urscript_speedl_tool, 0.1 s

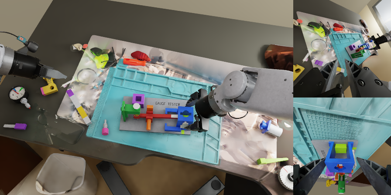R 137 734 320, -49 87 4, -7 0 -100, 73. L -273 623 411, 68 71 16, 67 -52 -52, 19. Camera 790, 0 88 48, 100 0 0

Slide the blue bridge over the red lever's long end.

speedl(in_tool([0.071, -0.006, -0.013, 0.00, 0.00, 0.00]), a=5) # right
rq_move(26) # right
speedl(in_tool([0.000, 0.000, 0.000, 0.00, 0.00, 0.00]), a=5) # left
rq_move(197) # left
